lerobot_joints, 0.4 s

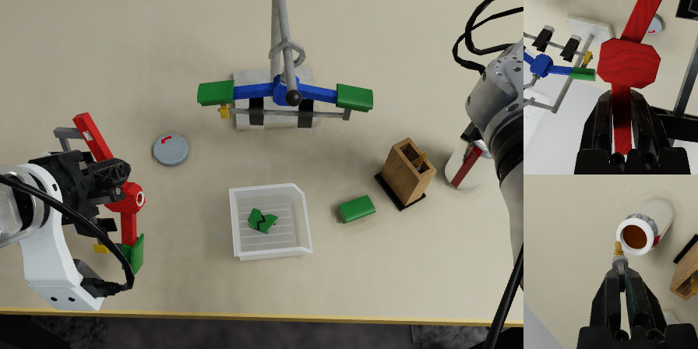R joints -117 -43 142 41 -107 -42 -41, 405 -274 177, 38 -33 -86, -67 55 -50, 5. L joints -63 82 -39 -9 27 -45 -50, 321 148 192, 61 -35 -71, 5 91 -41, 14. Camera 68 -2 670, 46 0 -89, 0 -100 0
{"right_j1.pos": -117.0, "right_j2.pos": -43.1, "right_j3.pos": 142.0, "right_j4.pos": 40.6, "right_j5.pos": -107.3, "right_j6.pos": -42.5, "right_j7.pos": -41.4, "right_grip.pos": 6, "left_j1.pos": -63.1, "left_j2.pos": 81.7, "left_j3.pos": -39.3, "left_j4.pos": -9.5, "left_j5.pos": 26.5, "left_j6.pos": -44.7, "left_j7.pos": -50.2, "left_grip.pos": 17}

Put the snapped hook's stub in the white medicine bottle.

{"right_j1.pos": -114.6, "right_j2.pos": -43.5, "right_j3.pos": 140.6, "right_j4.pos": 38.9, "right_j5.pos": -105.9, "right_j6.pos": -42.6, "right_j7.pos": -37.2, "right_grip.pos": 0, "left_j1.pos": -63.1, "left_j2.pos": 81.7, "left_j3.pos": -39.3, "left_j4.pos": -9.5, "left_j5.pos": 26.5, "left_j6.pos": -44.7, "left_j7.pos": -50.2, "left_grip.pos": 0}
